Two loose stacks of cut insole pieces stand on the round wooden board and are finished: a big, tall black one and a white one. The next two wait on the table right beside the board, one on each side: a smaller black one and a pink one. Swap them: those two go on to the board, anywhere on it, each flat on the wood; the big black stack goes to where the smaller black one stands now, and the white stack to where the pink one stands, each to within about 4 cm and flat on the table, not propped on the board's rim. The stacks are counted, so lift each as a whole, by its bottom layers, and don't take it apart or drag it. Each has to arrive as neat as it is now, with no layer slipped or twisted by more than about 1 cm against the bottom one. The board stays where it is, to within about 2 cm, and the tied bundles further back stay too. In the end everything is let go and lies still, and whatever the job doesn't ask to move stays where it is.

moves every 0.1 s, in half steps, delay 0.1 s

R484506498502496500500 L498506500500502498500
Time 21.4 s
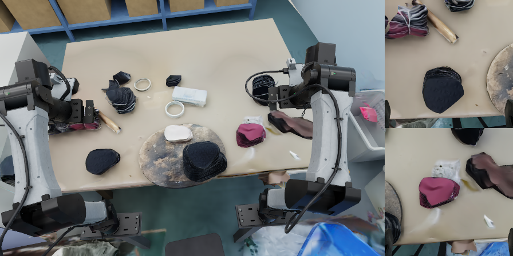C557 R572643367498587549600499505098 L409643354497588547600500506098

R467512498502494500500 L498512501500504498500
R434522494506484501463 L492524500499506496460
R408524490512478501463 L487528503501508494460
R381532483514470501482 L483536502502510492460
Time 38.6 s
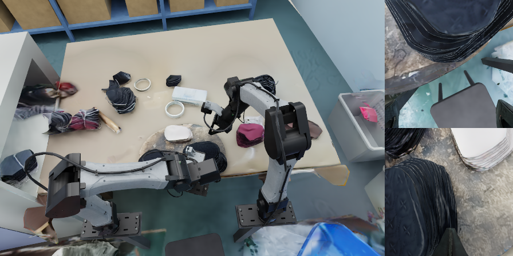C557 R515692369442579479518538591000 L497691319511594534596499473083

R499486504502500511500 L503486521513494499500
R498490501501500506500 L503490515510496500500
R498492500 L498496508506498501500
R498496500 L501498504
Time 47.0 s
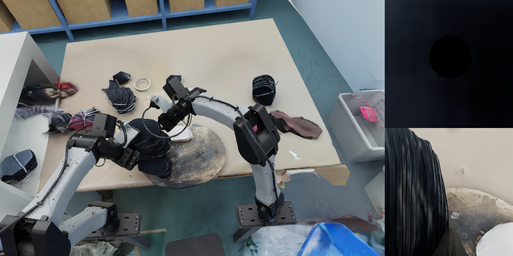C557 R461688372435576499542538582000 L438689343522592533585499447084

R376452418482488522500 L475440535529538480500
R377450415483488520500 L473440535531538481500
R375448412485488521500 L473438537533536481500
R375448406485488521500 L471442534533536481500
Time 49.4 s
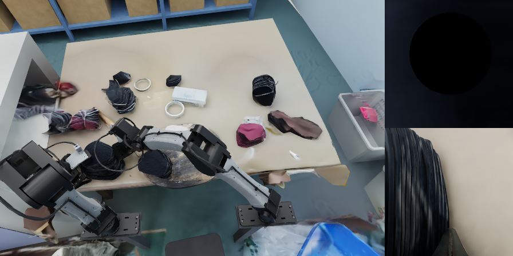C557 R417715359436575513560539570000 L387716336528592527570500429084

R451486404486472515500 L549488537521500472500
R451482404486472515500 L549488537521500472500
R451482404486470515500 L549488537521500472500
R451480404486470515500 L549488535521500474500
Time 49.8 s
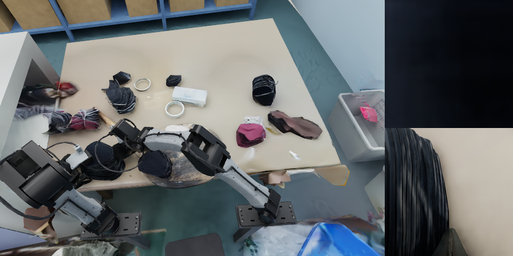C557 R417716359435575513560539570000 L387716337528592528570500429084

R451480404486470515500 L549488537521500474500
R451480404486470515500 L549488535519500474500
R451480404486470515500 L549488535519500474500
R468478445494488509500 L526492519512504484500
R485474486501504502500 L503496503503506497500
R494470501503504503500 L492496500500506498500
R501462515505502505500 L480496499499504504500
R504450517504498507500 L474488496501504504500
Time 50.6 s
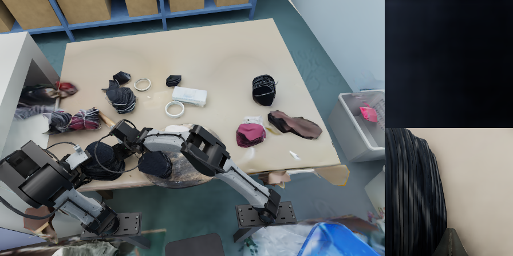C557 R417716360436576515562538569000 L387716337529592528569500428084

R507438522504498509500 L467478490501504504500
R507420529504498509500 L464466489503504505500
R505404532505498512500 L462454495504504507500
R499374539511500515500 L471436499506502508500
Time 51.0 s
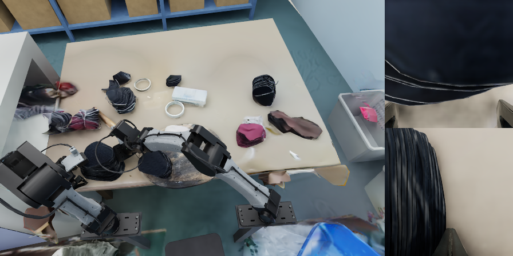C557 R419716358438577513562539569000 L384714333529592526569498428084

R494346544514500520500 L476418505508502508500
R490316543515498522500 L478398507510502511500
R491298539517496523500 L477386511511500513500
R524320537517486516500 L479394511509500513500
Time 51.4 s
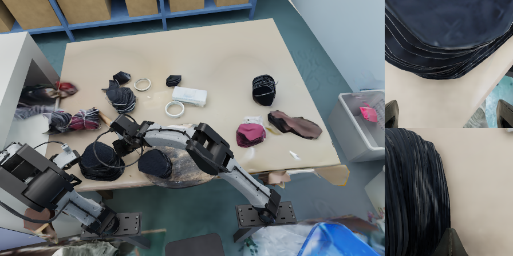C557 R421707359439578511562538568000 L383704331531592525569497427084

R557350535516476510500 L483404510510500511500
R606400540516466502540 L486430509508500510500
R639444540516460494540 L487450509508500508500
R658472536515458487540 L491462510506500508500
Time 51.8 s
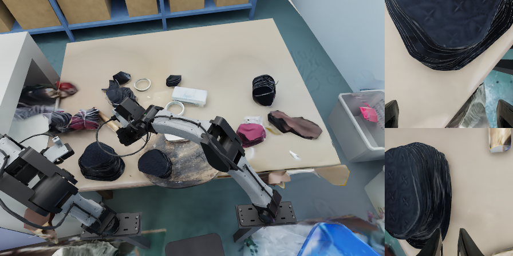C557 R428693361438578508556537574016 L381693331529592526569499427084

R656476534515456487540 L494464509507500506500
R651468532519454490540 L494464509507500506500
R648460536520454493531 L494462509506500508500
R647458538522452493515 L493462511508500508500
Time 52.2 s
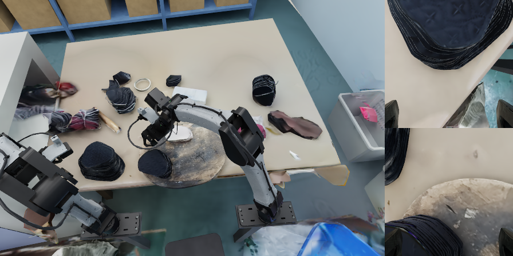C557 R460697365451587496546530584087 L381691331529592526569499427084

R649464538525452492506 L494462509508500508500
R651470539525452490500 L494460509507500506500
R655474540526454488500 L494460509507500506500
R658476543526454486500 L493462511508500508500
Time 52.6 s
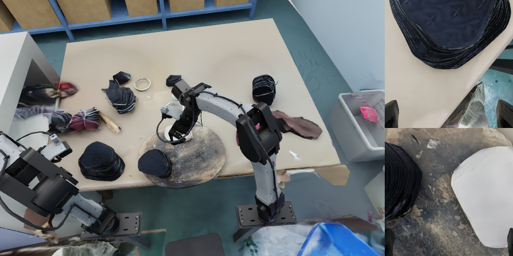C557 R486696369462592490532524592097 L381689331529592526569499427084

R663478542527454482500 L494464509508500508500
R665478540527454482500 L496462509507500506500
R666480538528452480500 L496460509507500506500
R668480537526454479500 L494460509508500508500
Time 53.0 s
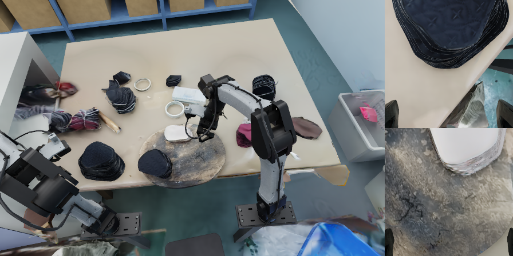C557 R512697373474596489518517597097 L381687331528592526569499427084

R669482535524454479500 L496462509509500506500
R668486530522454479500 L498464510507500506500
R668488528520454476500 L498466510507500504500
R667488524520454478500 L500468508508500502500
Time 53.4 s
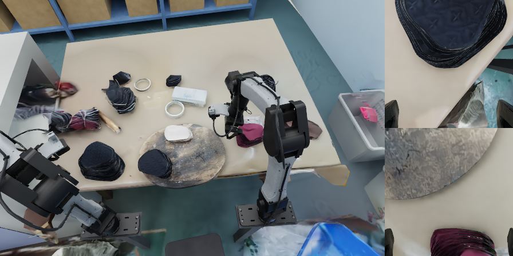C557 R538698378485599491503509600097 L381685331529592526569499427084

R665488524520456478500 L502470509508500502500
R649488522517462480500 L502474511508500502500
R632486524517468481500 L501474513508500500500
R599486518513478487500 L501476513508500500500
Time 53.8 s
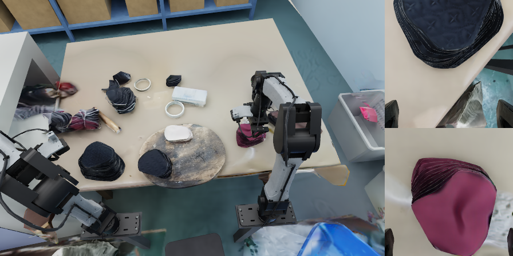C557 R562699381495600495488505599097 L382684331530592525569498427084

R575488514511486490500 L501478513508500500500
R545488509508490494500 L501480513508500500500
R529488507507492496500 L501480513508500500500
R521488505507496498500 L501480513508500500500
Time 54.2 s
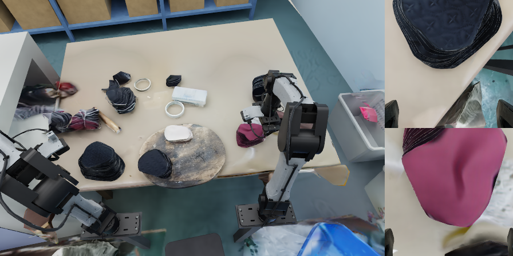C557 R571699382499600497482502598097 L382684330530592525569497427084

R519486505507498498500 L501480513508500500500
R519484505507498498500 L499482512508500502500
R519484507507498498500 L498488508
R517484508507498498500 L501492504
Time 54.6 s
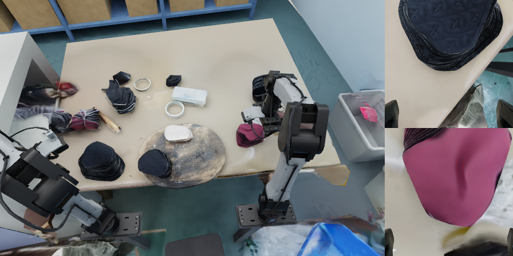C557 R572700382499600497481502598097 L382682332530591527569499427084

R511484507505500497500 L501494502
R505486505
R502490507
R502492509
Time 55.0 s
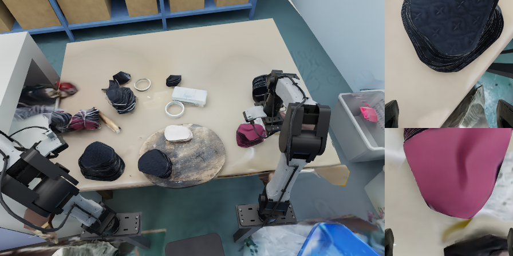C557 R573699382500600499480501598097 L382682332530591528569500427084

R501494506
R501494506
R499496504
R499498504
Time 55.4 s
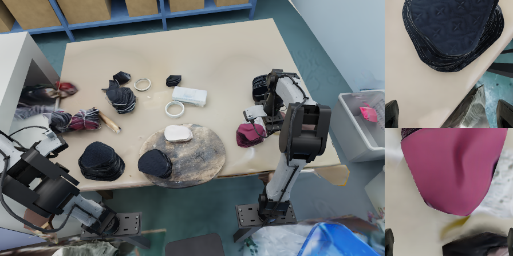C557 R574698383500600500480500598097 L382682332530591528569500427084

hold
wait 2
R502522499
R507542498
R509572488494500501500
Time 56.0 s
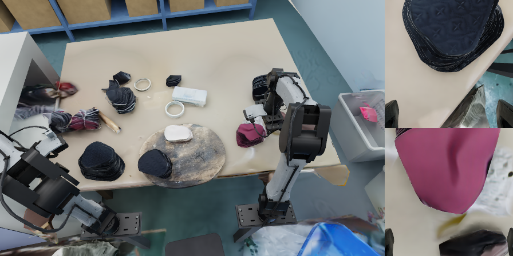C557 R574698385501600503481497598097 L382682332530591528569500427084

R509598471485500503500
R501600469483500502500
R494600466481500502500
R484584465483500502500
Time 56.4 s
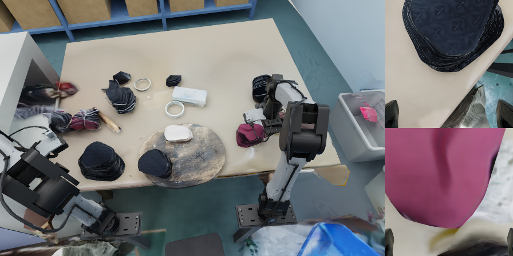C557 R575707386501600506482495598097 L382682332530591528569500427084

R476570465483500502500
R471550468487500503500
R465538473489498502500
R471532474489498502500
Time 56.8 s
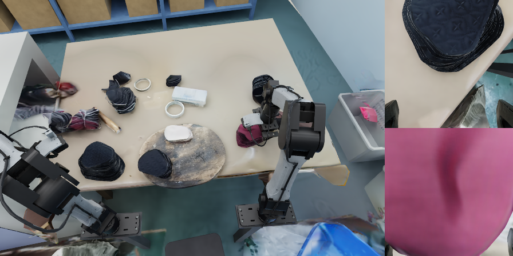C557 R574713385501600505482496598097 L382682332530591528569500427084

R481528475489500502500
R487526476489500502500
R490526475489500502500
R490526475489500502500
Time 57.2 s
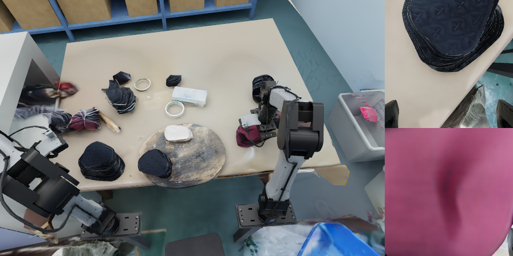C557 R572713385501600504481496598097 L382682332530591528569500427084

R490526475489500502500
R490522481491500502500
R495516488
R496512493
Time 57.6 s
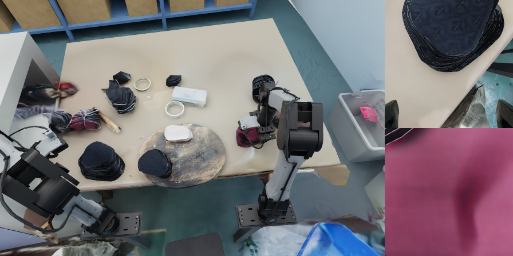C557 R571715382501600502481498598097 L382682332530591528569500427084

R497510495
R499506498
hold
hold
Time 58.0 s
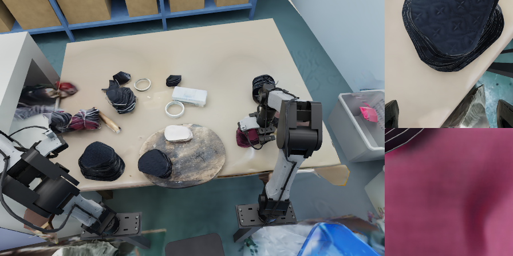C557 R571716382500600500481500598097 L382682332530591528569500427084

hold
R498500500500500500495
R498500500500500500495
R500500500500500500492
R500500502500500500492
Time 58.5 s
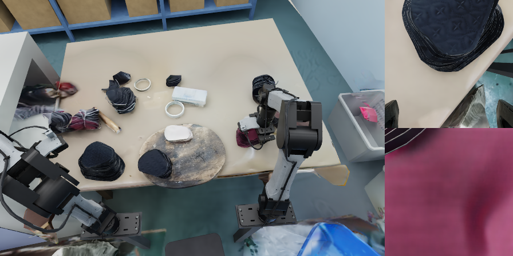C557 R571716381500600500481500598092 L382682332529591528569500427084

R498500500500500500492
R498500500500500500492
R500500500500500500492
R500500500500500500492
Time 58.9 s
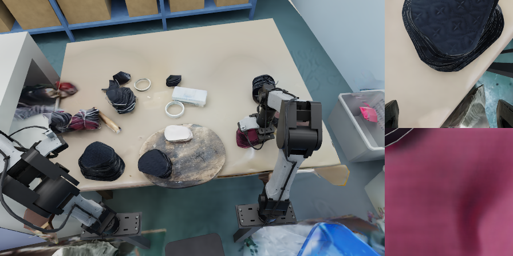C557 R571717382500600500481500598082 L382682332529591528569500427084

R500500500500500500492
R500500500500500500492
R500500500500500500495
R500500500500500500495
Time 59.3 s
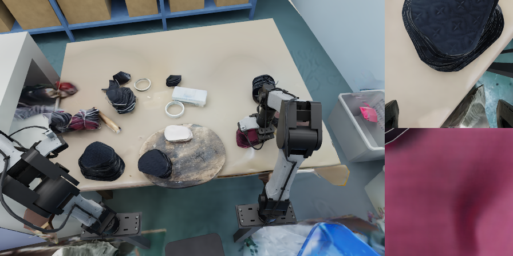C557 R571717382500600500481500598080 L382682332529591528569500427084

R500488500500500500506
R500476500
R501458502
R501440506
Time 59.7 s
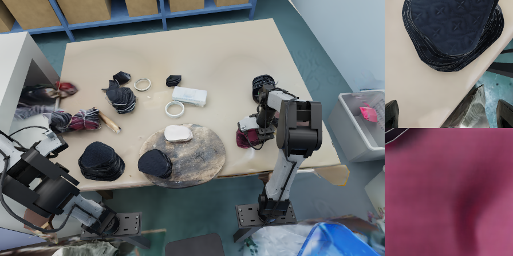C557 R571716380500600498481502598080 L382682332529591528569500427084

R502432519511500498500
R503430530515500499500
R502440525515500499500
R502450525515500499500
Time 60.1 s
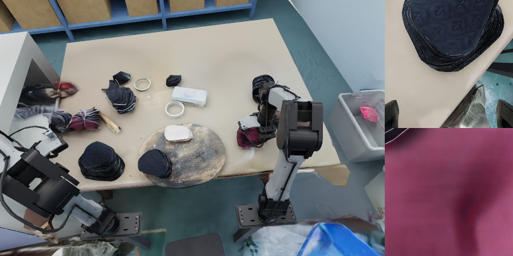C557 R571712379500600494481505598080 L382682332529591528569500427084

R501458521515500499500
R501460521515500499500
R502460519513500499500
R502460519513500499500
R502466517513500499500
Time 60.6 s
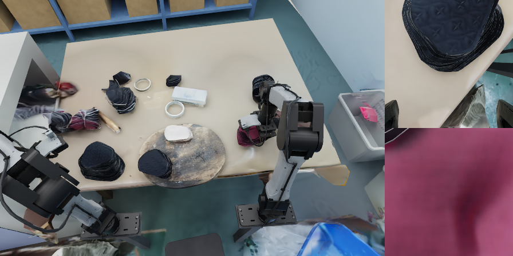C557 R571710380500600497481503598080 L382682332529591528569500427084

R502480511508500500500
R501494504
hold
hold
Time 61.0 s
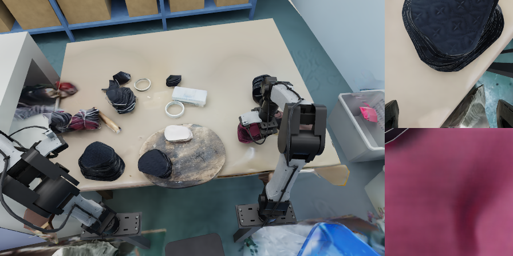C557 R571706382500600501481499598080 L382682332529591528569500427084

R486504490498502500500
R472506479498506500500
R448510461496508499500
R432514440494510501500
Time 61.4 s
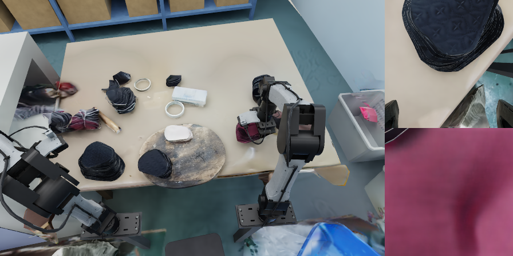C557 R568706381500600501482499598080 L382682332529591528569500427084

R416516430494510501500
R406514428494512499500
R401512426496512499500
R401512425496512499500
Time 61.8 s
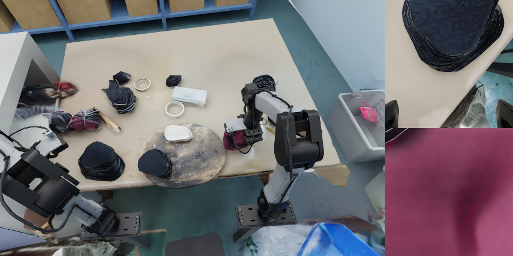C557 R553706372500600500482500598080 L382682332529591528569500427084

R403514425496514499500
R403514425497514497500
R406520428495512497500
R412524429495512497500
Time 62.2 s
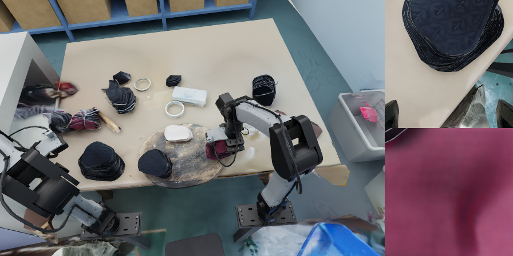C557 R534706361500600500481500598080 L382682332529591528569500427084

R431540438493510494500
R444554443493508494500
R468562453490506491500
R487566460488504489500
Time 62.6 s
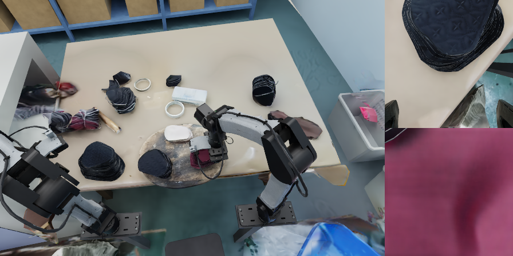C557 R519708353499600502480498598080 L382682332529591528569500427084

R505558472490502489500
R512552476492502492500
R517542480492500492500
R517536480492500492500
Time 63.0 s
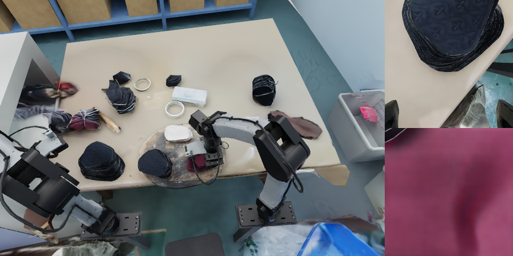C557 R517713351500600501481499598080 L382682332529591528569500427084

R517532481492500492500
R517532481492500492500
R517532481492500492500
R517532481492500492500
R517532481492500492500
R517532481492500492500
R515514497498500493500
R513498513505502495500
R513500513505502495519
R511500513505502495519
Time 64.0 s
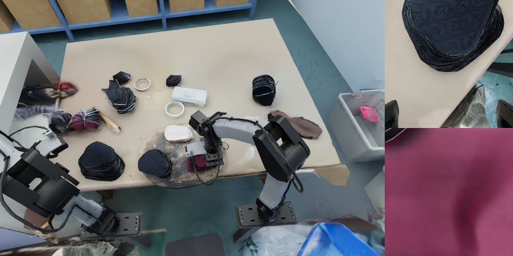C557 R517713351500600501481499598083 L382682332529591528569500427084

R510500511505500495511
R510500511
R510500509
R508500508
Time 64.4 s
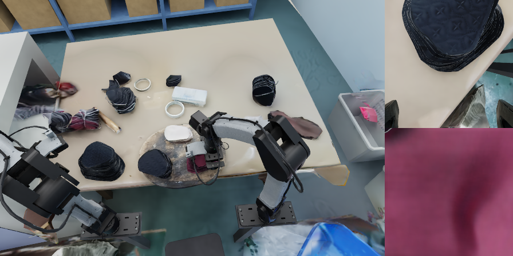C557 R517713352501600502481498598097 L382682332529591528569500427084

R521498505501498496500
R536494505499496496500
R545490503
R546488499
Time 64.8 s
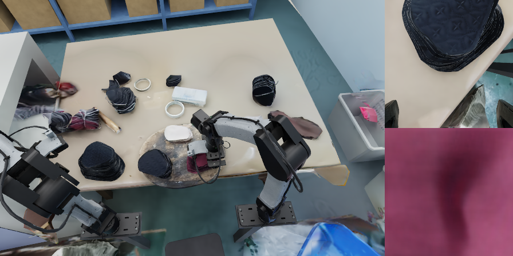C557 R519713354501600503482497598097 L382682332529591528569500427084

R538472497500496498500
R529458499
R514436501502498500500
R497414512505500503500
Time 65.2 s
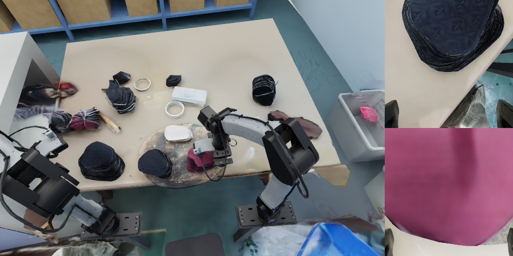C557 R525710353503600502482499598097 L382682332529591528569500427084

R475406525509504506500
R463412532507508506500
R433452556503514505500
R406492574498518501500
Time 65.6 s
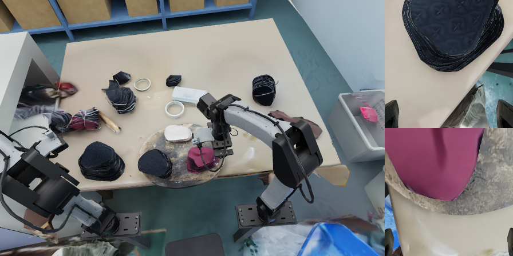C557 R524695356502600504483497598097 L382682332529591528569500427084

R392522581492520500500
R392526579490520500500
R398512572493518502500
R404508563495516505500
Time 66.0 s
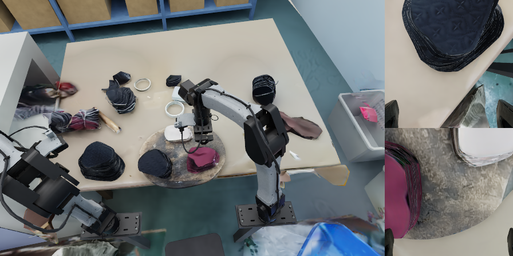C557 R506695373503600503492497600097 L382682332529591528569500427084

R426508544495512505500
R440508529497508505500
R463510509495504503500
R476510498495502503500
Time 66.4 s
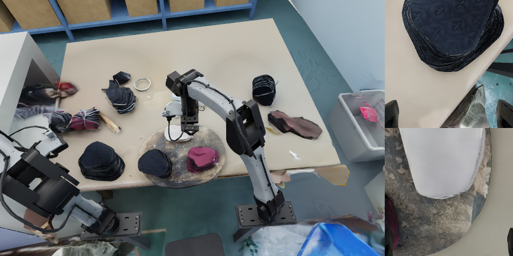C557 R496694382501600504498496600097 L382682332529591528569500427084

R486512490493500502500
R488512489494500501500
R488512489494500501500
R490512491494500501500
R490510491
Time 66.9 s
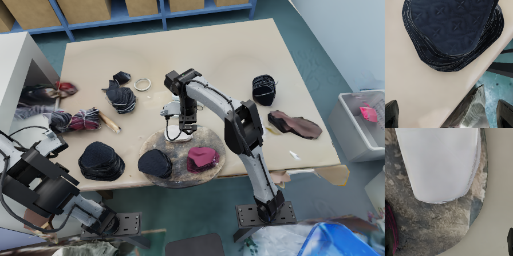C557 R494695382500600503498497600097 L382682332529591528569500427084

R493508494
R497502497
hold
hold
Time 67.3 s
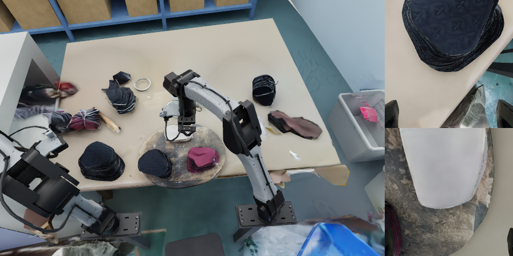C557 R493696381500600501498499600097 L382682332529591528569500427084

hold
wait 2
R504522501500496500500
R508544500500494500500
R514576493499494498500
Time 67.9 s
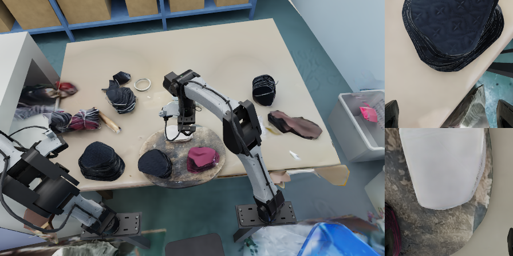C557 R493696381500600502498498600097 L382682332529591528569500427084

R522588485495494495500
R513572487495496495500
R500554490
R484536496
